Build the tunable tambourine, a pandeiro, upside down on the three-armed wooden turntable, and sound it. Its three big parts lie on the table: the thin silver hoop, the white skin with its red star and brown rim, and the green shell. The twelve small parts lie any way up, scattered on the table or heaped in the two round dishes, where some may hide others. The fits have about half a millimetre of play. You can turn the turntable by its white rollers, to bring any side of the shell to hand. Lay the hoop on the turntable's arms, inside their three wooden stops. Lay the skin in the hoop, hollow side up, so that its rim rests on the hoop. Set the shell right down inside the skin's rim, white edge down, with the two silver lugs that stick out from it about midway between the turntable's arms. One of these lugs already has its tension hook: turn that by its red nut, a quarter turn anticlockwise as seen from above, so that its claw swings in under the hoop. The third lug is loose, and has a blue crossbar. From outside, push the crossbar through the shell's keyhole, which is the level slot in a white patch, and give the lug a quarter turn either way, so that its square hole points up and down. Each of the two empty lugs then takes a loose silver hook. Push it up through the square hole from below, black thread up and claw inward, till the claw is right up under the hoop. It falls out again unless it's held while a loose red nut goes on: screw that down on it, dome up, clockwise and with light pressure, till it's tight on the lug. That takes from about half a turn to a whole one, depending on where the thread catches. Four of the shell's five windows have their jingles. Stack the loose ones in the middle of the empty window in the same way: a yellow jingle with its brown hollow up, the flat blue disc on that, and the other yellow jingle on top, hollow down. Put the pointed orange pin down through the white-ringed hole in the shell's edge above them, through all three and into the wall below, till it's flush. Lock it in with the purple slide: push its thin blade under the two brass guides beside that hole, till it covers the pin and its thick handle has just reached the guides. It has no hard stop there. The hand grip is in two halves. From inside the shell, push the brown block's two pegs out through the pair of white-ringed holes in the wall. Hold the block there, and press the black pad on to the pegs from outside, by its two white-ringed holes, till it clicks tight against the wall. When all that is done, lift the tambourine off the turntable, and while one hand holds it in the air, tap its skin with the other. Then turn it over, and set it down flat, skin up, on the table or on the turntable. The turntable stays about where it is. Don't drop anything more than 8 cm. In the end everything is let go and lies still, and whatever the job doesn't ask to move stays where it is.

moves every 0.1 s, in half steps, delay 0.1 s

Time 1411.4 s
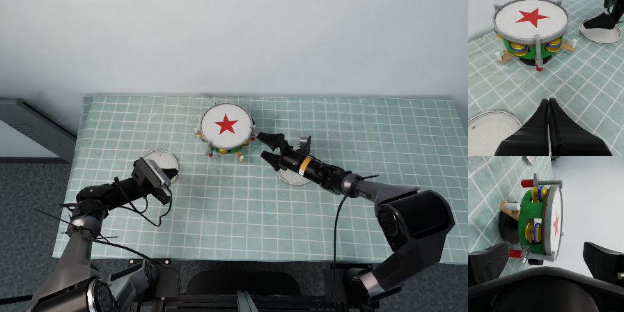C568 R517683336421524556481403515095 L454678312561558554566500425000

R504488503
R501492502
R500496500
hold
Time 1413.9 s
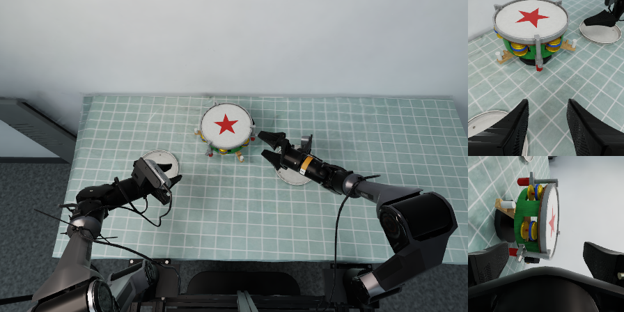C568 R517682336421523557482403514095 L454678312561558554567500425039

done
